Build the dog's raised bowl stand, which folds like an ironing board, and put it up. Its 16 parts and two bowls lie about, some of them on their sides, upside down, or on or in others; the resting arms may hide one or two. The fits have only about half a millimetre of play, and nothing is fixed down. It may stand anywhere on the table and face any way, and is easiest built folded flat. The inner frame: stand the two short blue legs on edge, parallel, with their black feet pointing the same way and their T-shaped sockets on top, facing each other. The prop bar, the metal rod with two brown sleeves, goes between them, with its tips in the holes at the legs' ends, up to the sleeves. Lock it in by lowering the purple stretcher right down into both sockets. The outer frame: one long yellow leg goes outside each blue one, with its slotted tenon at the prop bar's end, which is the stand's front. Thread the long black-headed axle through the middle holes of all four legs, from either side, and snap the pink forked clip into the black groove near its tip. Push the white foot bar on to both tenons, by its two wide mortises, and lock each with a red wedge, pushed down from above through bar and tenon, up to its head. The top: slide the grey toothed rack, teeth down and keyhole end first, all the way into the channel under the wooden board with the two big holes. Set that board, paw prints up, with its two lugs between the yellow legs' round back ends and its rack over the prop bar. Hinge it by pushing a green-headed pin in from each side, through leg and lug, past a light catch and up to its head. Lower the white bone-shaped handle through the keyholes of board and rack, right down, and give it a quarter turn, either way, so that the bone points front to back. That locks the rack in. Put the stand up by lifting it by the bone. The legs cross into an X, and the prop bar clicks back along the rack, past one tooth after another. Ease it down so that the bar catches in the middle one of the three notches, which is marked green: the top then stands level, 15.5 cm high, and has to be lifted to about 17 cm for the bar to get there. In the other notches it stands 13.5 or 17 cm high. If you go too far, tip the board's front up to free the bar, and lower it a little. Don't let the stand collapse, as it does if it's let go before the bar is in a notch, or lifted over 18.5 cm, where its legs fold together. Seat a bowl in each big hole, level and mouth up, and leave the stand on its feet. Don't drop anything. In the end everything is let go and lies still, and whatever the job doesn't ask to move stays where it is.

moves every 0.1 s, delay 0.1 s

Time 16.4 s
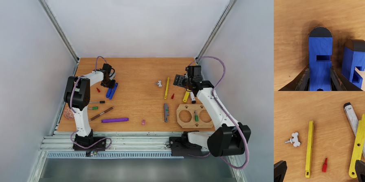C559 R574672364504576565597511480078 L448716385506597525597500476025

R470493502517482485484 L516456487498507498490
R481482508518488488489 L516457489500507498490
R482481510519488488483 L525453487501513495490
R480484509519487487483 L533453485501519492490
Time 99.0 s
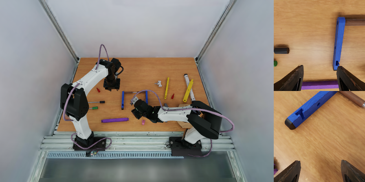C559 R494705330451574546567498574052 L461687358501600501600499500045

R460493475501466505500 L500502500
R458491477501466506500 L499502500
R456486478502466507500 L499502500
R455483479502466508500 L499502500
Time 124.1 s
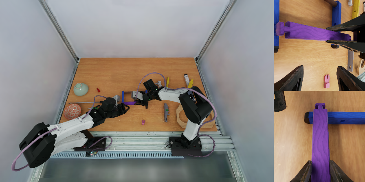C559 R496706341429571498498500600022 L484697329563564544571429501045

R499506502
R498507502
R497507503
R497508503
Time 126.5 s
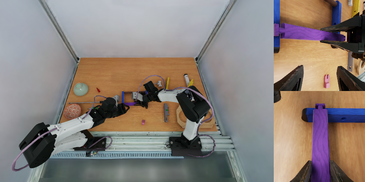C559 R496709341428569500497498600022 L484697329563564544571429501045

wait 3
R500496500
R500492500
R500492500
R500489500
R500485501
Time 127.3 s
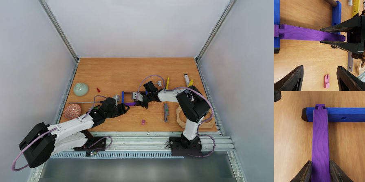C559 R496710341428569499497499600022 L484697329563564544571429501045

R499482501
R498480503
R497478504
R496478505
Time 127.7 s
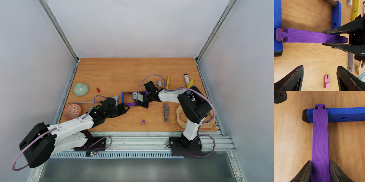C559 R497708340429570498497500600022 L484697329563564544571429501045

R495480506502500502490
R494481507503500502490
R494483508503500502490
R494484508503500502490
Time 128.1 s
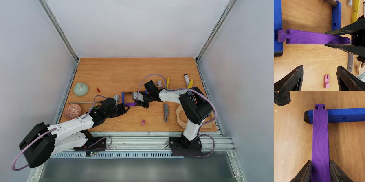C559 R497707339429571497497501600022 L484697329563564544571429501045

R494483508503500503490
R494483508504500503490
R494485507503500503490
R496490505
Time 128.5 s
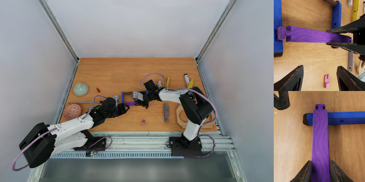C559 R496705341429570498497500600022 L484697329563564544571429501045

R498496502
hold
R501503498
R501502498
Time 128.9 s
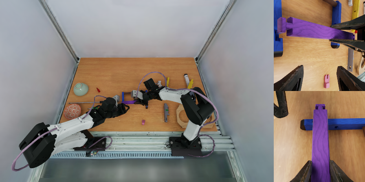C559 R495703342427569500497498600022 L484697329563564544571429501045

R501502498
R501502498
R501502499
R501502499
R501502499
R500502499
R500502499
R500502499
R500502498
R500502499
R500502499
R500502499
R500502499
R503503497499498499490
R505505496498497498490
R505506496497497498490
R504507496498497498490
R502508497499497499490
R501508498500497499490
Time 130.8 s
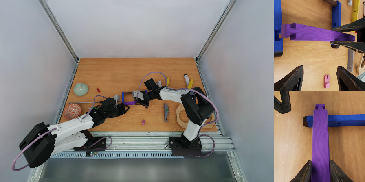C559 R497703341428570497497500600022 L484697329563564544571429501045

R501507499
R501507499
R501507499
R500507499
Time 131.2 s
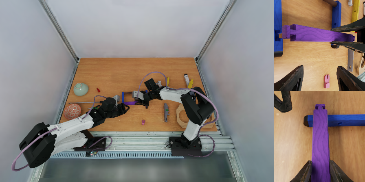C559 R497704341428570497496500600022 L484697329563564544571429501045

R500507499
R500506499
R500503500
hold
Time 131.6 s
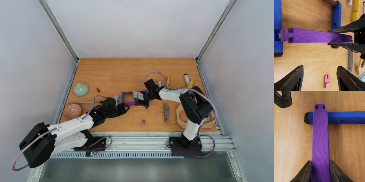C559 R497706340429570496494501600022 L484697329563564544571429501045

R499498501
R499498501
R499498501
R499498501
R499498501
R499498501
R499498501
R499498501
hold
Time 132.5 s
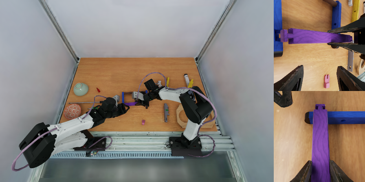C559 R497706340429570495494500600022 L484697329563564544571429501045

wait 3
R500501501
R500502501
R500503501
R500505502
R500504502
R500504502
R500502502
R499502502
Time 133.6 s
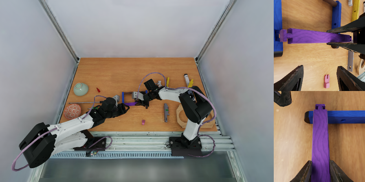C559 R497706340429571495494501600022 L484697329563564544571429501045

R499502502
R499502502
R499501502
R499500502
R499499502
R499499502
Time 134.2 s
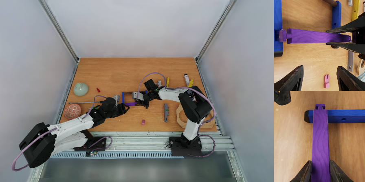C559 R497707340429571495494501600022 L484697329563564544571429501045

hold
hold
hold
hold
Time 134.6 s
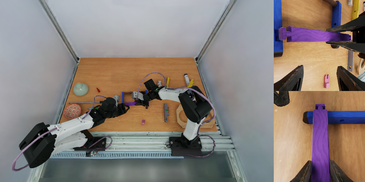C559 R497706341429570496494500600022 L484697329563564544571429501045

R501502499
R501504500
R501505500
R501507499
R501507498
R501507498499499500490
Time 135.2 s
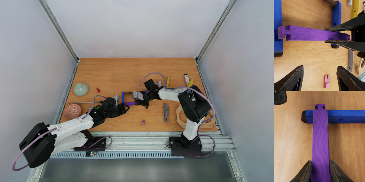C559 R497707342429570496494500600022 L484697329563564544571429501045

R501507497
R502508496
R502508497
R502509496
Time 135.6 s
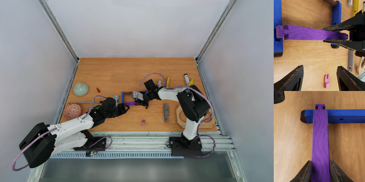C559 R496708342428569496494500600022 L484697329563564544571429501045

R503510496
R503511496
R504513495
R505516495
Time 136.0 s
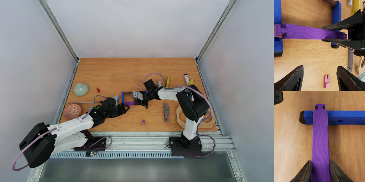C559 R496708342427568495494500600022 L484697329563564544571429501045

R506517494499500497490
R507520494499500496490
R508522493499500495490
R509523493499500495490
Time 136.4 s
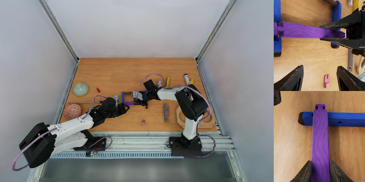C559 R495709343426567495493499600022 L484697329563564544571429501045

R510522493498500495490
R510522492498500495490
R500500500500500500490
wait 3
R501498499
R502495497
R503492497499500499490
R504490495
R504489495
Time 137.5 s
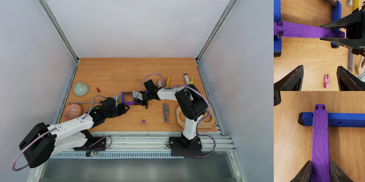C559 R495709343426567495493499600022 L484697329563564544571429501045

R505486495499501498490
R506483494
R506483494
R504484496
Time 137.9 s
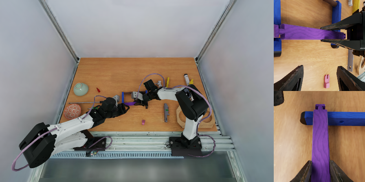C559 R495708342426567494493501600022 L484697329563564544571429501045

R503486498
R503488498
R503488498
R502488499
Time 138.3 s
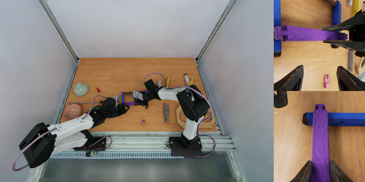C559 R496707341427568494493501600022 L484697329563564544571429501045

R502489499
R501493500
hold
R501503501
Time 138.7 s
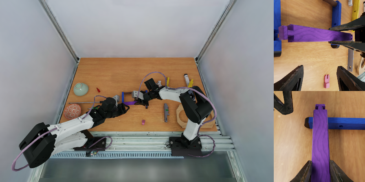C559 R496704341426567495493500600022 L484697329563564544571429501045

R500503501
R500502501
R499502501
R499502500
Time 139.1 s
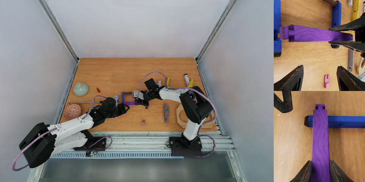C559 R496704341427568495493500600022 L484697329563564544571429501045

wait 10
R498503499500499498490
R497505498500499496490
R498504499500499496490
R499505496499499496490
R501505494498499497490
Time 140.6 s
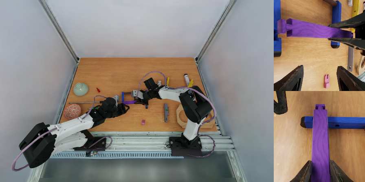C559 R496704343427569497494498600022 L484697329563564544571429501045

R502506493498499497490
R501506493498499497490
R501506493498499497490
R501505493498499498490
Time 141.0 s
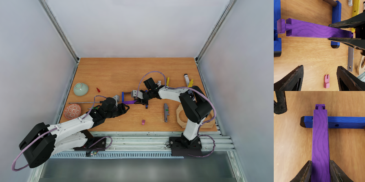C559 R496704342428569497494498600022 L484697329563564544571429501045

R501504495
R502502498
R501502499
R501502499
